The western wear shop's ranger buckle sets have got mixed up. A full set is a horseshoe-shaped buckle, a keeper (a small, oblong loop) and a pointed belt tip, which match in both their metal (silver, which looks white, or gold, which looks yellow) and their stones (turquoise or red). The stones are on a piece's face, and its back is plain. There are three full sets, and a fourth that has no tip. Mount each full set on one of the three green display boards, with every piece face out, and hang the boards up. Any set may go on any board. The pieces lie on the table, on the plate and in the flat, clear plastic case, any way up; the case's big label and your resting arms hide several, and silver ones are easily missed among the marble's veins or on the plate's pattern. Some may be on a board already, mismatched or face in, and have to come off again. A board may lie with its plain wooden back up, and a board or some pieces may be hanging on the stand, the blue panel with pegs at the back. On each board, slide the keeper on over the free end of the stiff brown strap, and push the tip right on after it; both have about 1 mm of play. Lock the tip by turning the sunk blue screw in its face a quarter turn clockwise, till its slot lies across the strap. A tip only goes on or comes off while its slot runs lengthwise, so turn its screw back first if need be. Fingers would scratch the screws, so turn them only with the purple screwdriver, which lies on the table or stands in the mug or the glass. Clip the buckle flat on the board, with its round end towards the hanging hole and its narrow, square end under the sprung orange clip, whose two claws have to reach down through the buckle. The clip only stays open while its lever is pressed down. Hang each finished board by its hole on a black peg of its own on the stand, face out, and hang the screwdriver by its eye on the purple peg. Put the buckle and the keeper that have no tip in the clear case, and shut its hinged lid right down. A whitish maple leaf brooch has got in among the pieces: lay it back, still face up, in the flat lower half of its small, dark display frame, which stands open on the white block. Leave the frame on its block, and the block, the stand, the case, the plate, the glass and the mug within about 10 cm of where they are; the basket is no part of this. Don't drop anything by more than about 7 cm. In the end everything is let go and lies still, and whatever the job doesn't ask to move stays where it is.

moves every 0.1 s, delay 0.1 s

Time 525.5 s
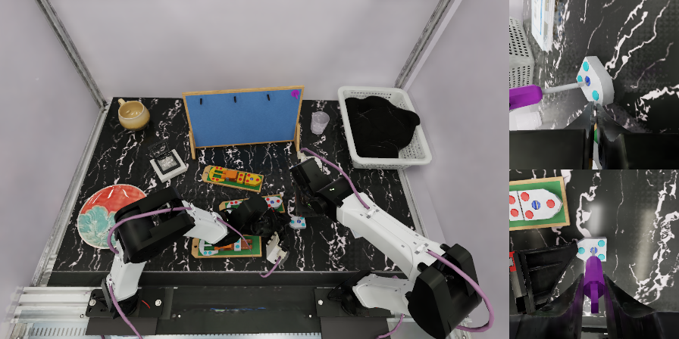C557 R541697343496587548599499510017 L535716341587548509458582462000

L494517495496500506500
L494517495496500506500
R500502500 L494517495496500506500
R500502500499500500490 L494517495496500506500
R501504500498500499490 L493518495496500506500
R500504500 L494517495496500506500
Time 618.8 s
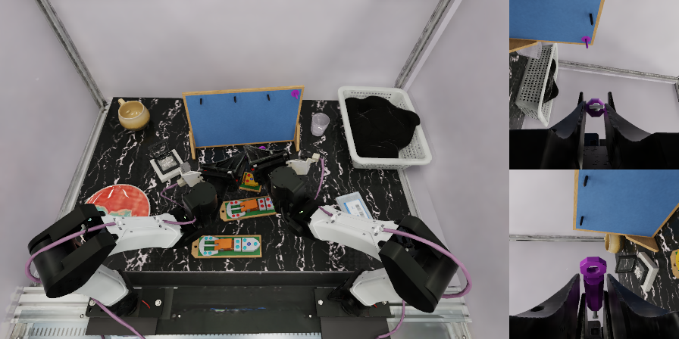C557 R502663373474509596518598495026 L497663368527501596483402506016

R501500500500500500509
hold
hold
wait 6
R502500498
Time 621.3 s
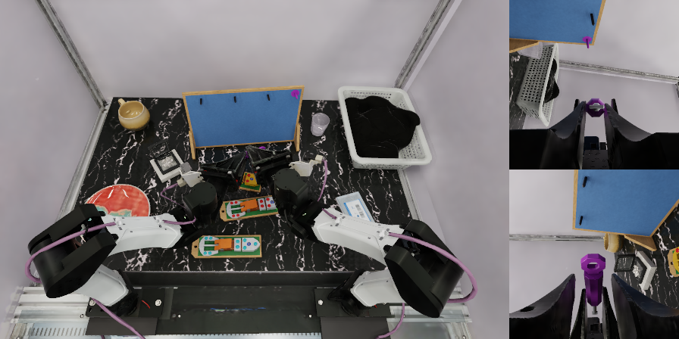C557 R504663372473509596518598495036 L498664368527501596484402506017

hold
R500499500500500500472
R500499500500500500472
R500499500500500500481
R500499500500500500492
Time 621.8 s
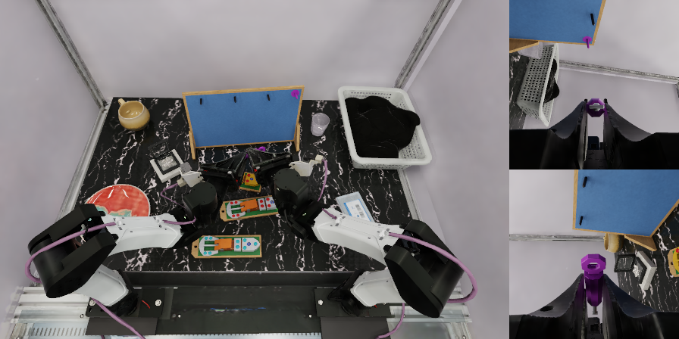C557 R504663372473509596518598495017 L498664368527501596484402506017

R500499500500500500492
R500499500500500500492
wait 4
L500499500500500500514
L500499500500500500513
L500499500500500500511
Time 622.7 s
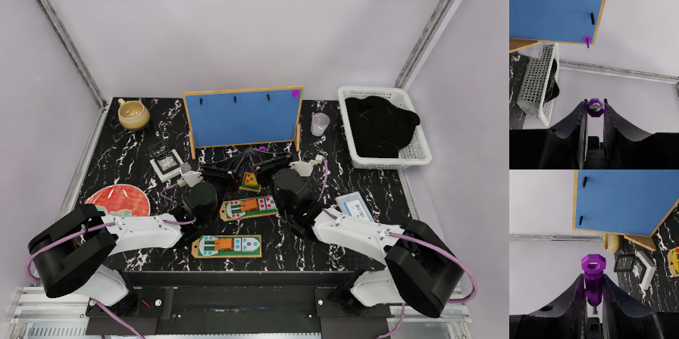C557 R504663372474510596518598495017 L498664368527501596484402506023

hold
R499498501
R499498501
R499498501 L499499501
R499498501 L498500501500499500500
R499498501 L494500490
R499498501 L490500477500498501500
R499498501 L488500466500499500500
R499498501 L488499459500500500500
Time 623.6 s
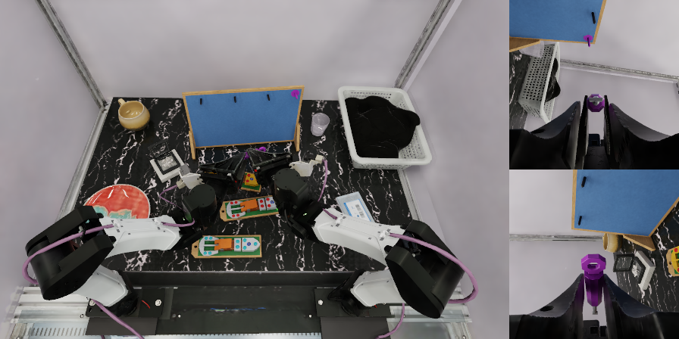C557 R504663372474510596518598495017 L497664365528502596484401506029

R499498501 L489500472
R499498501 L490504487
R499498501 L492507498499497502500
L494509500499498502500
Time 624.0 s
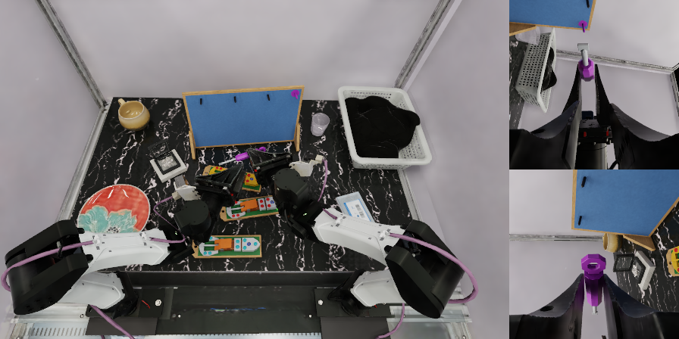C557 R504663372474510596518598495017 L496661356530500595482402505029

R499498501 L494509500499498502500
L495509499
L496507499
L497503500
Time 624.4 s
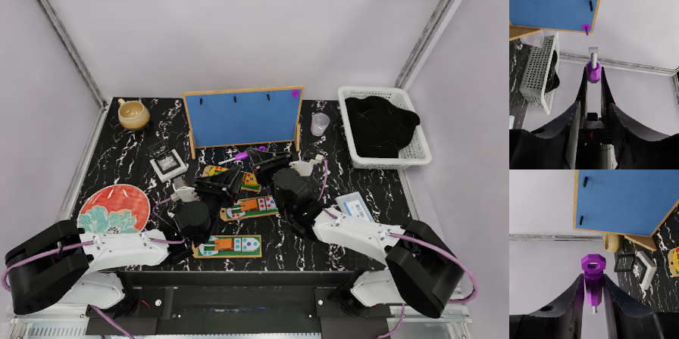C557 R504662372473510596518598495017 L495663356529501596484402506029

L498500501
hold
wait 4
R502503506501499492490
R503507513501498485490
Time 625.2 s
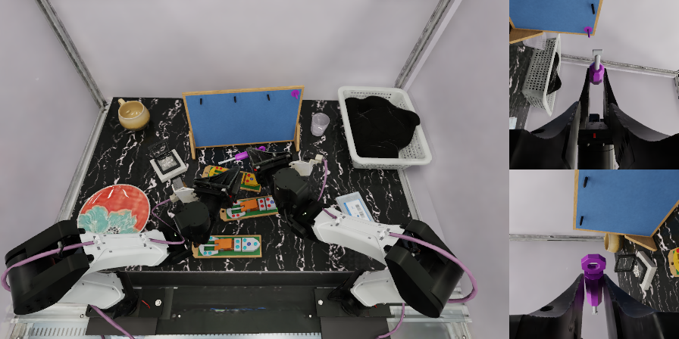C557 R504662372473509596518598495017 L495664356528501596484401506029

R511510529504498469490
R518516540505498456490
R528520548506498445490
R535524550505497440490
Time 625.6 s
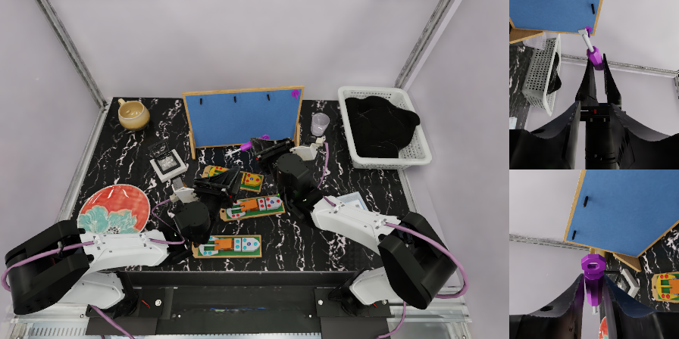C557 R508662383477510597541591501016 L495664356528501596484401506029

R542524550504495437490
R547523549503494435490
R554521547502494435490
R558518545501493436490
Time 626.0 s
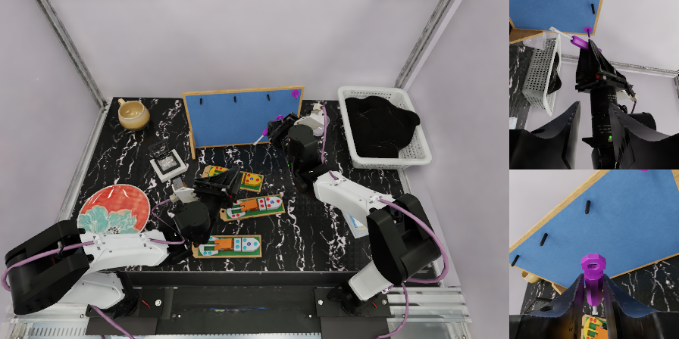C557 R523664401485514598583555505017 L495664356528501596484401506029

R551514535500494446490
R542510527500496455490
R522509511499496471490
R507508503498496482490
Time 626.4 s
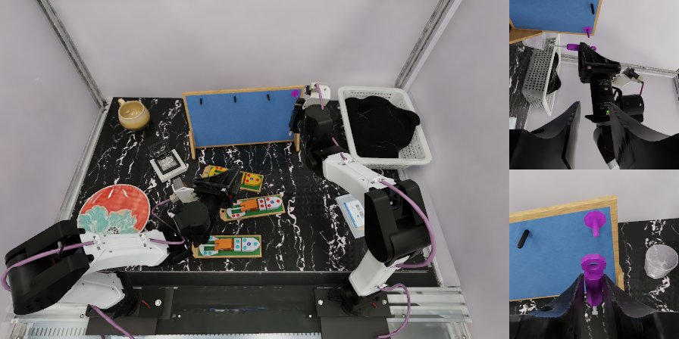C557 R540666414492517598599510507017 L495663356528501596484401506029

R500507498497497491490
R499506497497498495490
R499506497497499497490
R498506497497499498490
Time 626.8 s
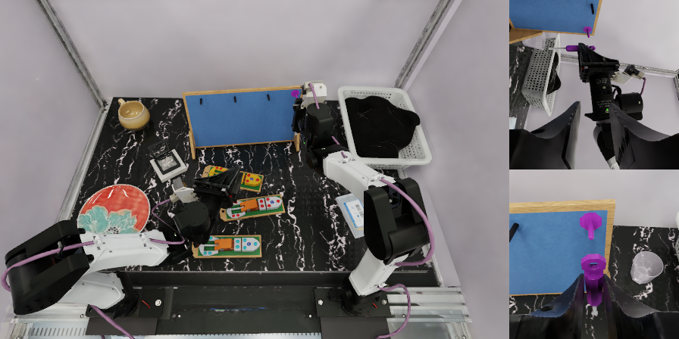C557 R541667415491518598600499509017 L495663356528501596484401506029

R498505498
R498503498
R498500499
hold
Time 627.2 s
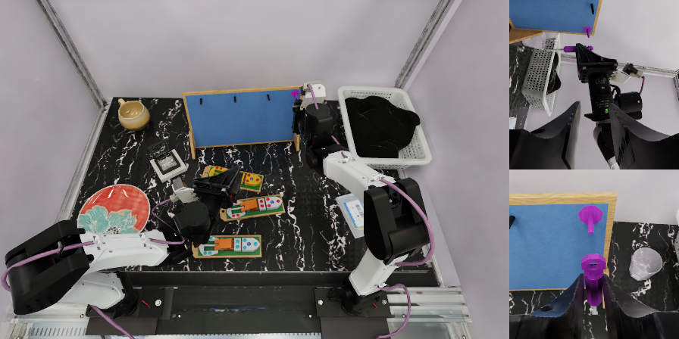C557 R541668414491521597600498510017 L495663356528501596484401506029

hold
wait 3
R499500506
R498501511
R497502515
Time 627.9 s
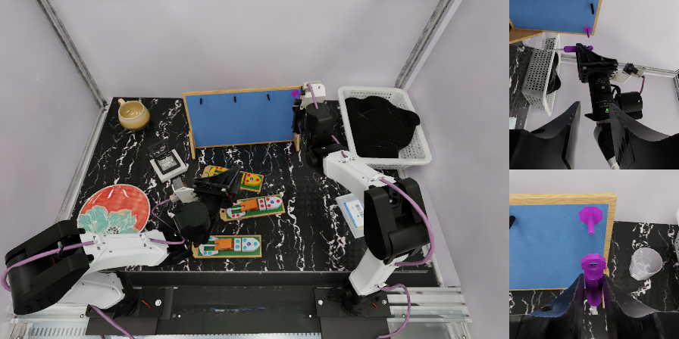C557 R541668415491521597600498510017 L495663356528501596484401506029

R497505516
R498505513
R499503511
R501503507
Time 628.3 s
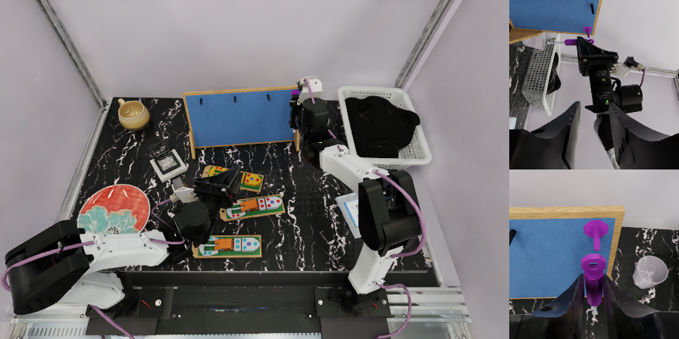C557 R539668420490520597599498510017 L495663356528501596484401506029

R502503504
R503504502
R503504501
R503504501
R504504501
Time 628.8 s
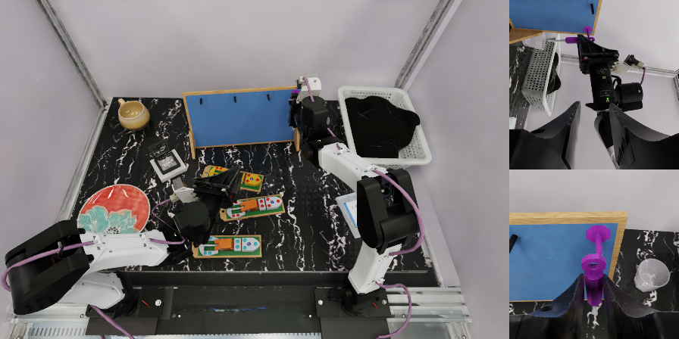C557 R538668421490520597599498511017 L495663356528501596484401506029

R503503501
R502502500
hold
hold
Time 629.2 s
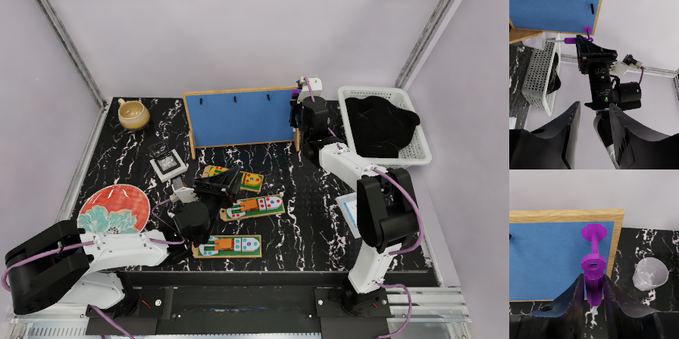C557 R539669421491521597599498510017 L495663356528501596484401506029

hold
R500500500
R500500501
R500501502
R501501503
R501502504
R500500505
R500498506
R500497506
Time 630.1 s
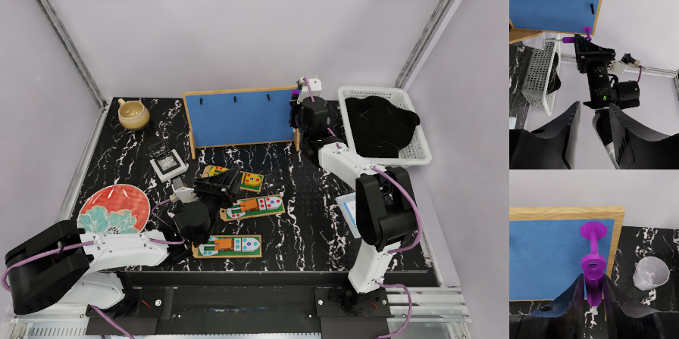C557 R539670422491521597599498510017 L495663356528501596484401506029

R500497505
R500498505
R500498504
R500498504
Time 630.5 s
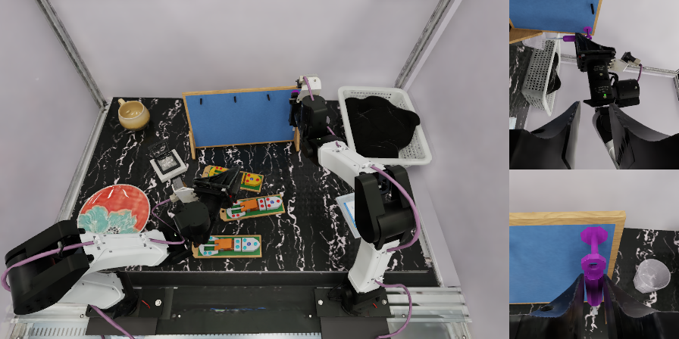C557 R539670423491521597599498510017 L495663356528501596484401506029

R501498503
R501499502
R501499502
hold
hold
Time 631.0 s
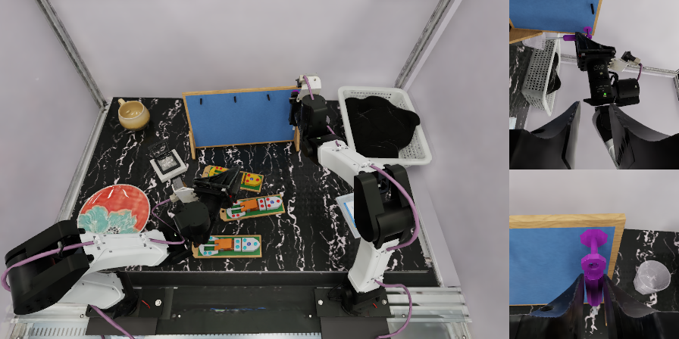C557 R539670424491521597599498510017 L495663356528501596484401506029

hold
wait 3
R500500502
R499501504
R499502506
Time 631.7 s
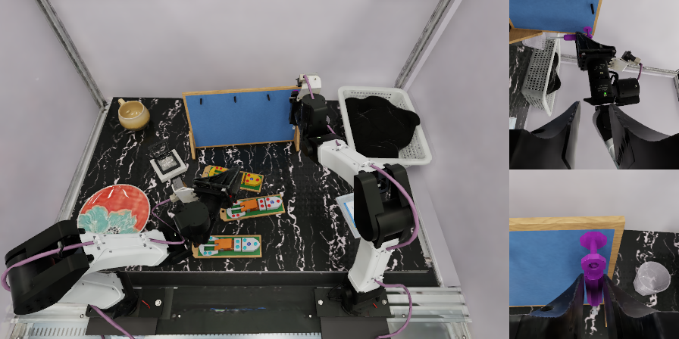C557 R539670424491521597599498510017 L495663356528501596484401506029

R499502507
R499502507
R500501507
R500500504
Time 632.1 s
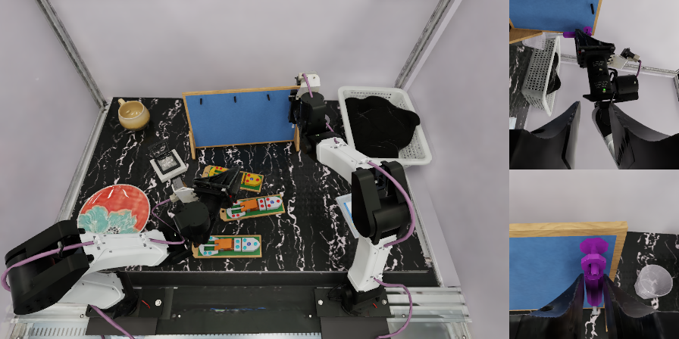C557 R539670426491521597599498510017 L495663356528501596484401506029

hold
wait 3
R500503499499500500490
R500506499498500499490
R500509498497500499490
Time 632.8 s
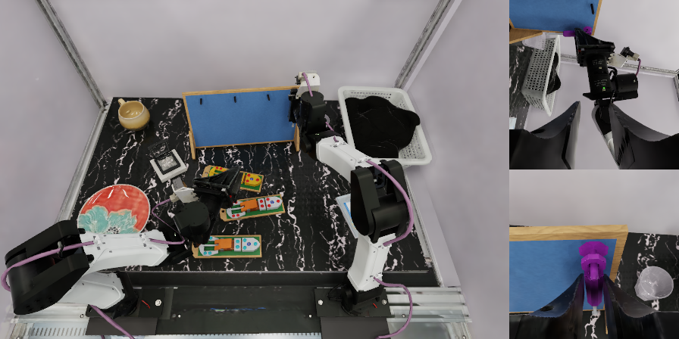C557 R539671427491521597599498510017 L495663356528501596484401506029

R501512497496500499490
R501514497496500499490
R501516497495500499490
R501516497495500499490
R501516497495500499490
R501516497495500499490
R501516497495500499490
R501516497495500499490
R501515497495500499490
R501515497495500498490
R501515497495500498490
R501515497495500498490
R501514496496500499490
R501514496496500499490
R501514496496500499490
R501514496496500499490
R500506498498500499516
R500499500500500500516
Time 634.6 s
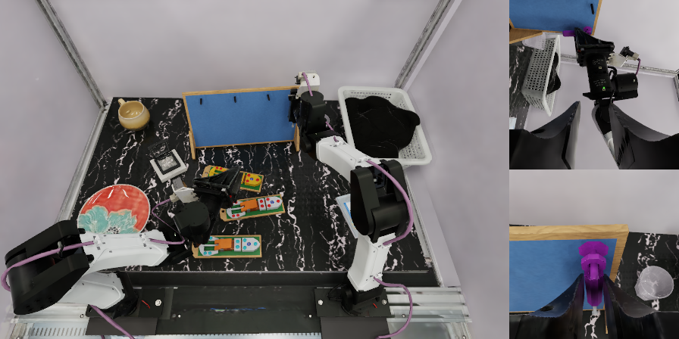C557 R539671427491521597599498510017 L495663356528501596484401506029

R500499500500500500514
R499481503506500502500
R498464506512500503500
R498457507515500504500
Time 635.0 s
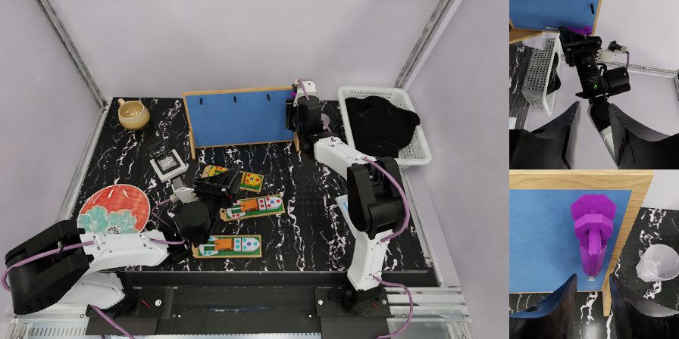C557 R540682425492535593599496511031 L495663356528501596484401506029

R498456508515500504500
R498456508515500504500
R498455508515500504500
R498456508515500504500
R498458508514500504500
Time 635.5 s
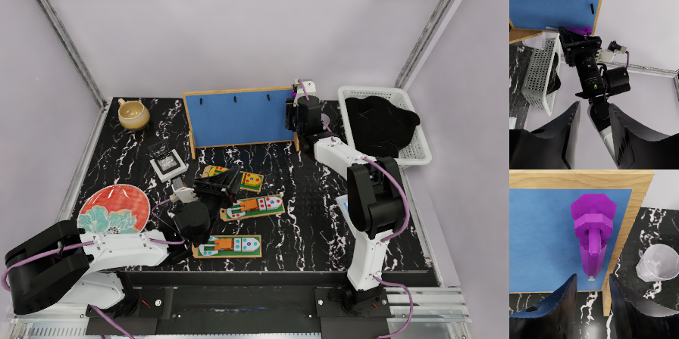C557 R540681425492534594599496510031 L495663356528501596484401506029

R498464507513500504500
R498475505509500503500
R499488504505500502500
R499498502
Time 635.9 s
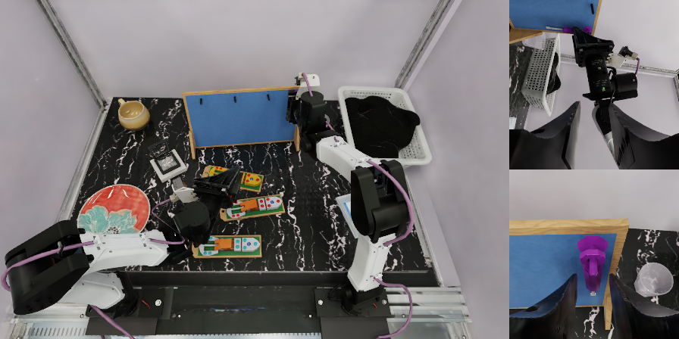C557 R539671427491523597599498510031 L495663356528501596484401506029

R499503501
R499504500
R500504500
R500505500
R500505500
R500504500
R500504500
R500504500
R500504500
R500504500
R500504500
R500504500
R500504500
R500504500
R500502487 L509515506494502509540
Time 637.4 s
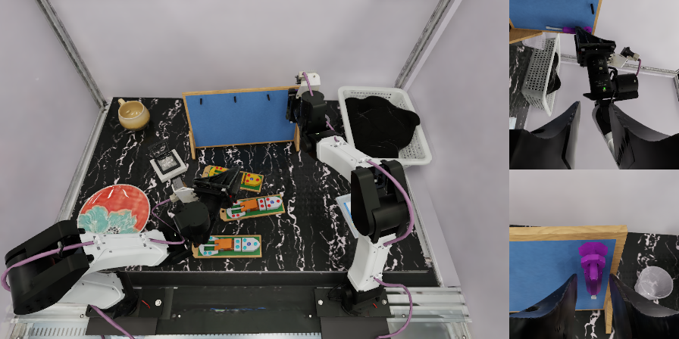C557 R539670427490521597599498510031 L495663356528501596484401506029

R501499473 L517529513488504518540
R501496460 L525540527480506526540
R501483455502500500500 L529549539473507532516
R499473469505500501500 L523562545465507535512
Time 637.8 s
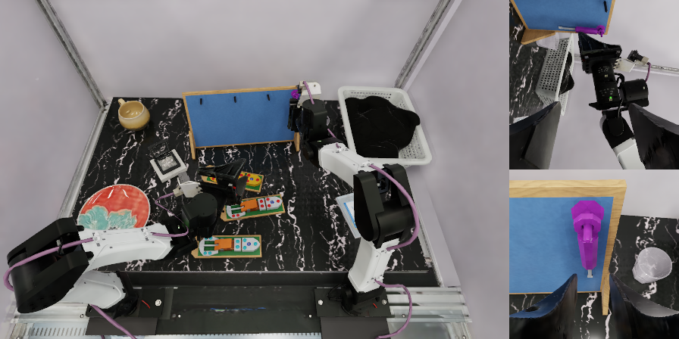C557 R541676420491527596599497510031 L499666360529512595495401514076

R496476483505500501500 L514574543459507536500
R496487493503501501500 L498581535453505534500
R497496496 L485584528449504532500
R497497496 L470581514444501528500
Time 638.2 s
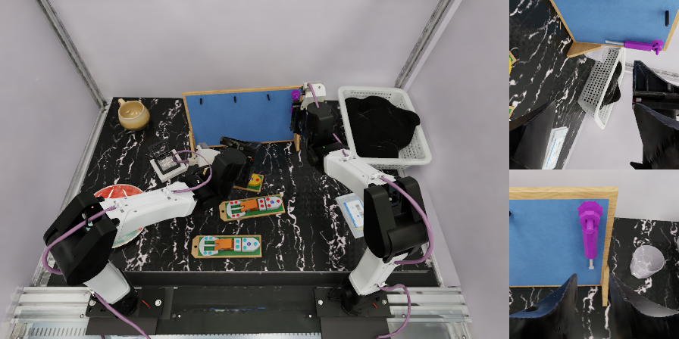C557 R541670415490523597599498511031 L505678378525548584523413543083

R497497496 L459576504442499525500
R497497496 L449568489439496520500
R499496497 L443560479438493516500
R500494499 L442551472441490512500
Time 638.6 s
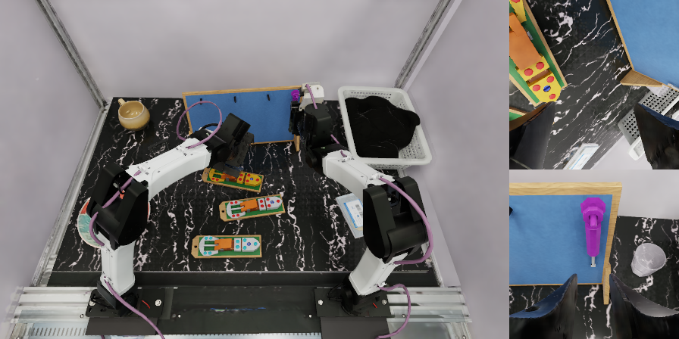C557 R540671414490524597599498511031 L497694388511584553535447577083

R501493499 L444543468444488509500
R500494500 L454534473456488506500
R500497500 L463527481466489503500
L476517482477492503500
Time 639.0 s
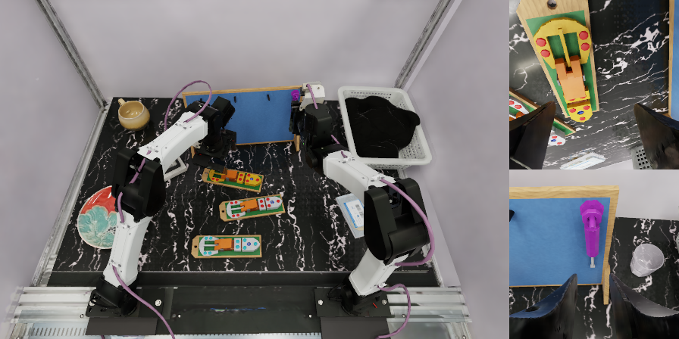C557 R540669414491523597599498510031 L483704388502599515528485595083

L486510483484495502500
L492506483489497502500
L494505485491498502500
L494506488493498502500
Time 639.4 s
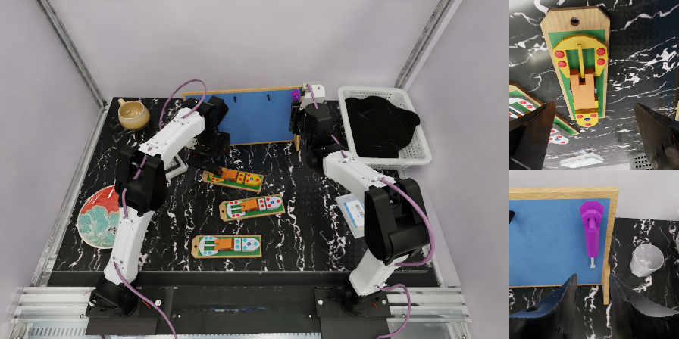C557 R541669414491523597600498510031 L480706387502600504525495597083

L494506489493498503500
L495505490494498503500
L495505493495498502500
L497504496497498501500
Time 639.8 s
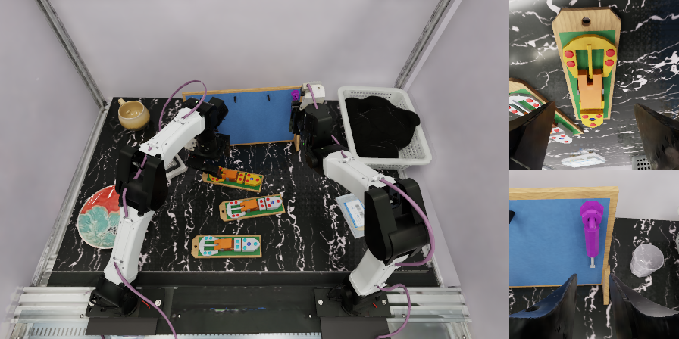C557 R541669414491523597600498510031 L479707385501600500524500597083

L498502499
hold
hold
hold
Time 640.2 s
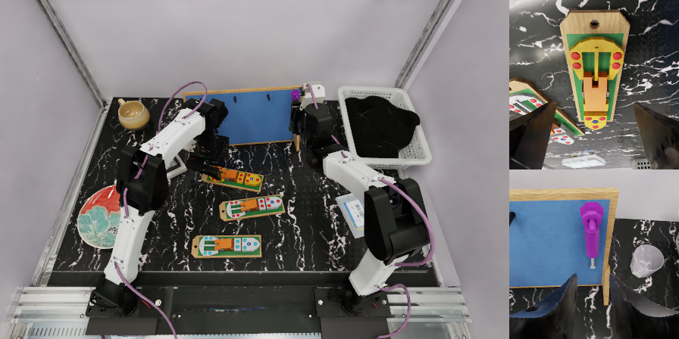C557 R540669414491522597600498510031 L479707384500600498523502597083

L501511505502500499500
L503521508503500499500
L501529504502500499500
L499533500500500500500
L500524500
L501513503
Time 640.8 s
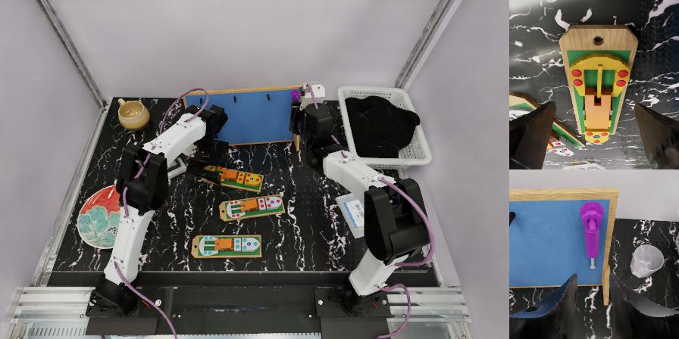C557 R540669414491522597600498510031 L478715383500600496522504597083

L502506505
L502504503
L501504502
L501504501
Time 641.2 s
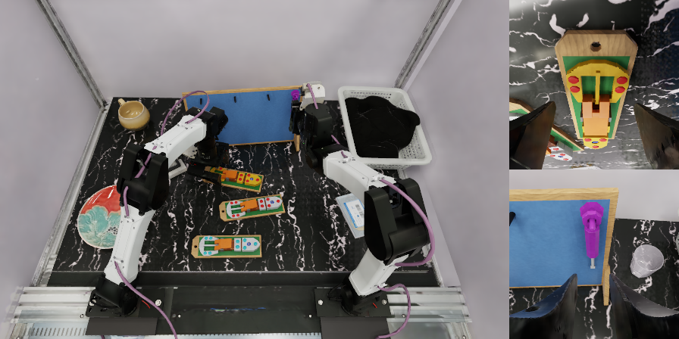C557 R540669414491522597600498510031 L478716384500600497522502597083

L501503501
hold
hold
hold
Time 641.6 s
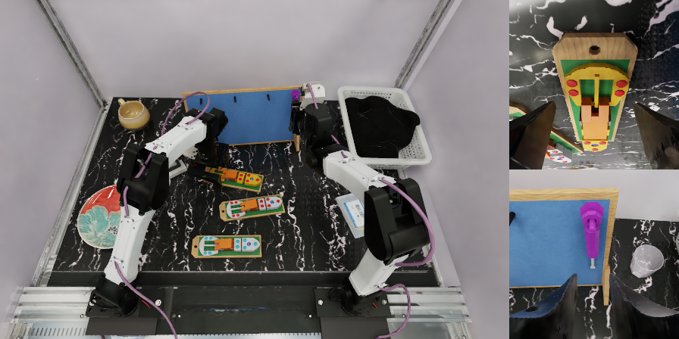C557 R540669414491522597600498510031 L478717384500600498522502597083

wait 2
L500500500
hold
L500502500
L500504500
L500506500
L500507500
L500508500
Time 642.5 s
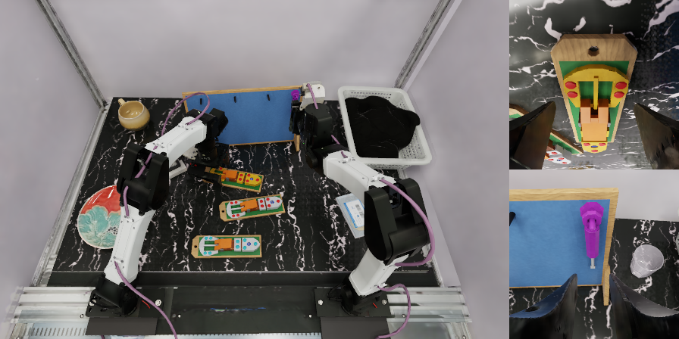C557 R540669414491522597600498510031 L478718384500600498522502597083

L501508500
L500508500
L500507500
L500506500
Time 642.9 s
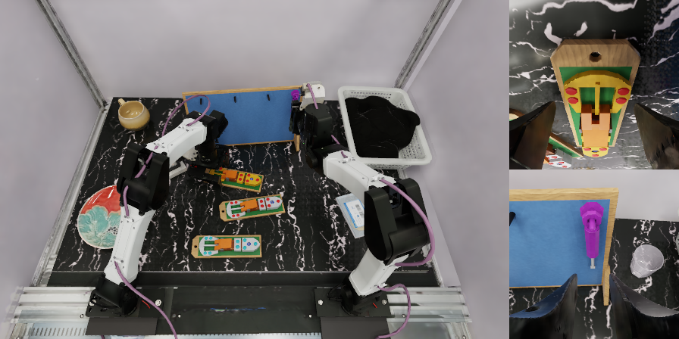C557 R540669414491522597600498510031 L478720384500600498522502597083

L500504500
L501502501
hold
hold
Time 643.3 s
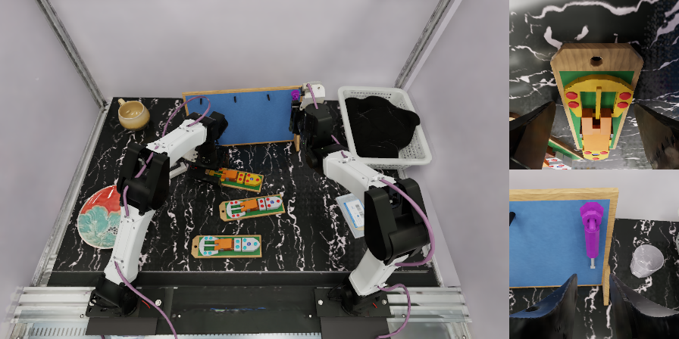C557 R540669414491522597600498510031 L478721384500600498522502597083

hold
L501501501500500500473
L500501500500500500473
L500501500500500500480
L500501500500500500489
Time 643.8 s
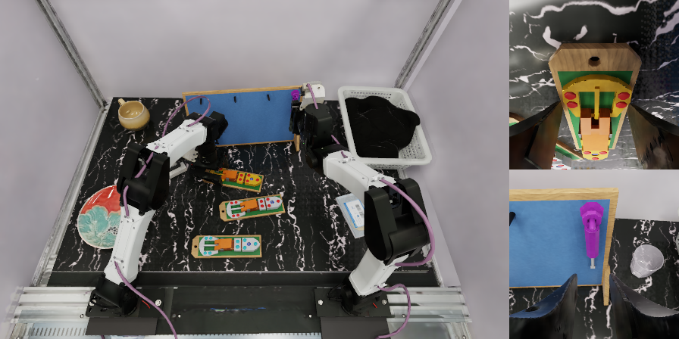C557 R540669414491522597600498510031 L478721384500600498522502597068

L500501500500500500489
L500501500500500500489
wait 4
L498494496498500501490
L496487491496500502490
L497471495497500502490
L497456498499500502490
L502444510510507502490
L505441518520514502490
